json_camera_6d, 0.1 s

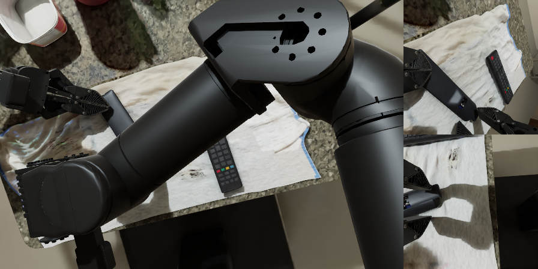R -132 69 680, 27 -6 96, -94 19 27, 41. L -194 -57 686, 75 16 64, -25 97 6, 3. Camera 717, 0 4 -100
{"right": {"position": [-0.132, 0.069, 0.680], "rotation": [0.196, 0.981, 0.004, -0.944, 0.187, 0.272], "gripper": 0.041}, "left": {"position": [-0.194, -0.057, 0.686], "rotation": [0.610, 0.204, -0.766, -0.250, 0.966, 0.058], "gripper": 0.003}}

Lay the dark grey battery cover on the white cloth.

{"right": {"position": [-0.119, 0.073, 0.671], "rotation": [0.326, 0.945, -0.010, -0.929, 0.322, 0.181], "gripper": 0.040}, "left": {"position": [-0.200, -0.052, 0.695], "rotation": [0.629, 0.193, -0.753, -0.249, 0.968, 0.040], "gripper": 0.002}}
